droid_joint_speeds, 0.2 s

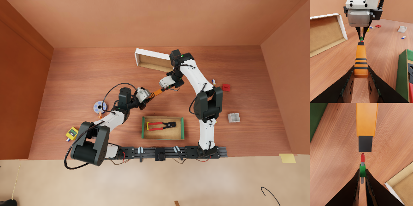R joints 19 130 114 -77 -14 -104, 397 -78 85, -12 21 -97, 86 52 1, 11. L joints -16 90 30 26 40 23, 324 50 97, 45 -78 -43, -87 -50 0, 25. Camera 39 25 878, 30 0 -95, -1 -100 0

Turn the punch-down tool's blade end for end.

[0.00, 0.03, 0.10, -0.06, 0.00, 0.00, 1.00, 0.00, 0.00, 0.02, -0.05, 0.00, -0.01, 1.00]
